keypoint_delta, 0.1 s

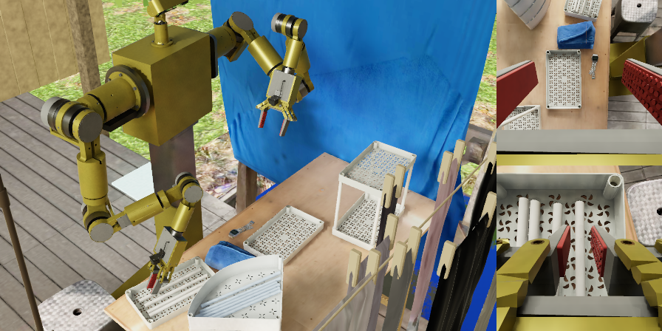R -306 1361 1297, -39 87 -30, -60 0 80, 22. L 77 984 1641, -26 91 -34, -78 1 62, 80. Camera 1401, 0 56 83, 100 0 0

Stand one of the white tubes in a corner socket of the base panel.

R499503500504500496498500503 L499502501496501503503501498
